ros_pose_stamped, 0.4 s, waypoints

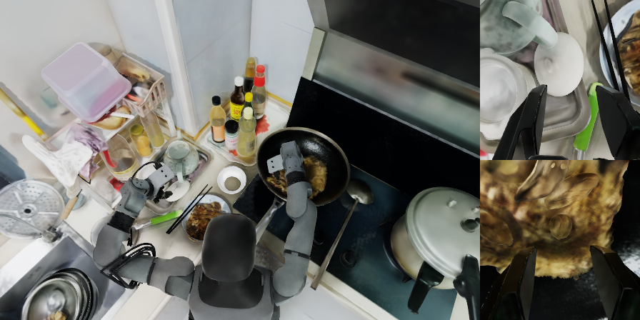R 415 -193 127, 20 -28 -94, 97 18 16, 40. L 294 249 140, 45 -31 -84, -72 -68 -13, 40. Camera -115 -16 1017, 53 3 -85, 7 -100 1
right_pose: {position: {x: 0.4153, y: -0.1926, z: 0.1275}, orientation: {x: 0.640, y: 0.749, z: -0.040, w: 0.169}}
right_gripper: {position: 0.0405}
left_pose: {position: {x: 0.2937, y: 0.2494, z: 0.1398}, orientation: {x: 0.874, y: -0.394, z: 0.279, w: 0.051}}
left_gripper: {position: 0.0400}

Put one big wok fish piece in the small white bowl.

right_pose: {position: {x: 0.4208, y: -0.2015, z: 0.0890}, orientation: {x: 0.614, y: 0.770, z: -0.036, w: 0.171}}
right_gripper: {position: 0.0406}
left_pose: {position: {x: 0.2934, y: 0.2499, z: 0.1397}, orientation: {x: 0.875, y: -0.394, z: 0.279, w: 0.051}}
left_gripper: {position: 0.0408}
